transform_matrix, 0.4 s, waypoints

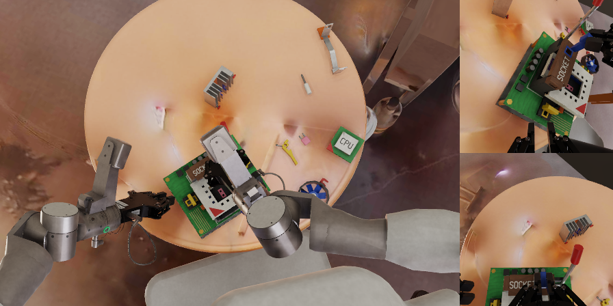R 372 -20 177, 71 20 -68, 28 -96 0, 7. L 328 99 119, 11 -70 -71, -62 -60 50, 17. Camera 113 32 1304, 22 -7 -97, -30 -95 0
right matrix: 0.652 0.276 0.706 0.372 0.190 -0.961 0.200 -0.020 0.734 0.004 -0.679 0.177; gripper: 0.007
left matrix: 0.775 -0.622 0.109 0.328 -0.388 -0.605 -0.695 0.099 0.499 0.497 -0.710 0.119; gripper: 0.017

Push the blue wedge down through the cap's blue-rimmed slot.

right matrix: 0.652 0.277 0.706 0.369 0.195 -0.961 0.197 -0.023 0.733 0.009 -0.680 0.169; gripper: 0.000
left matrix: 0.776 -0.622 0.108 0.328 -0.388 -0.605 -0.695 0.099 0.498 0.497 -0.711 0.119; gripper: 0.016
